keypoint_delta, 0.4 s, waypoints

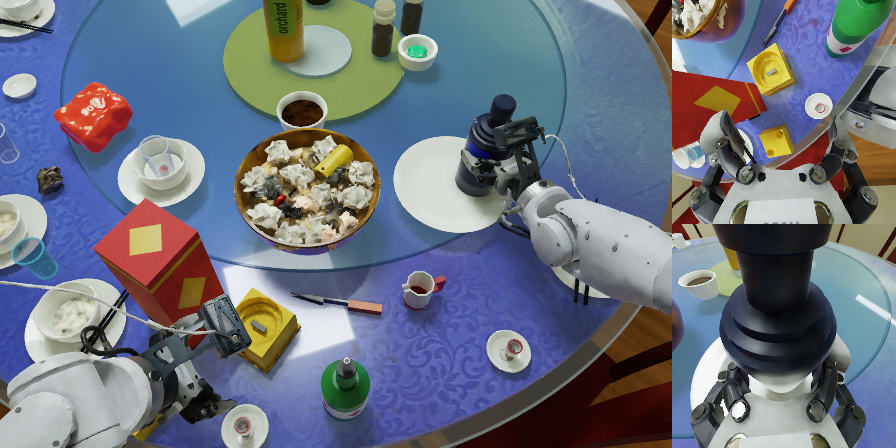R 275 767 637, -37 21 91, 92 0 38, 87. L -167 715 215, 35 82 45, 52 23 -82, 119. Camera 900, 0 85 52, 100 0 0

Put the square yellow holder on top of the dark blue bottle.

R500500500537500515463500485 L454518476503499509470505498
